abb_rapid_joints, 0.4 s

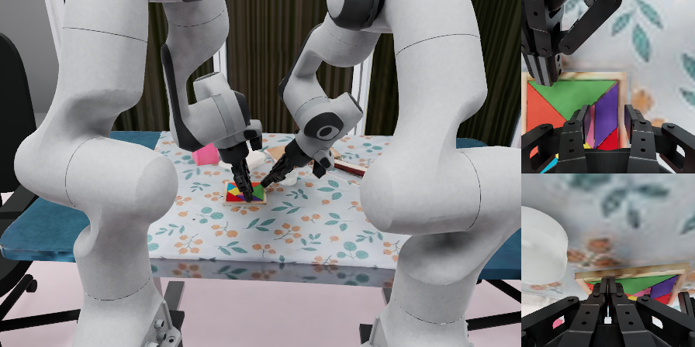R joints 14 34 7 -117 77 145 1, 545 47 30, 5 67 -74, -100 8 0, 1. L joints -18 21 1 -137 -44 158 63, 481 94 32, 3 -28 -96, -99 -10 0, 34. Camera -532 -42 643, 87 9 -48, 10 -100 -1
T_ROB_R: MoveAbsJ [14.4,34.5,6.8,-116.7,76.5,144.6,1.4], vmax, fine, tool0;
T_ROB_R: g_MoveTo 1.2;
T_ROB_L: MoveAbsJ [-18.5,20.6,1.5,-136.8,-44.0,157.7,62.8], vmax, fine, tool0;
T_ROB_L: g_MoveTo 34.2;

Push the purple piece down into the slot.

T_ROB_R: MoveAbsJ [14.4,34.8,6.7,-116.8,76.4,144.8,1.3], vmax, fine, tool0;
T_ROB_R: g_MoveTo 0.1;
T_ROB_L: MoveAbsJ [-18.7,20.1,1.6,-137.0,-43.8,157.8,62.3], vmax, fine, tool0;
T_ROB_L: g_MoveTo 34.1;
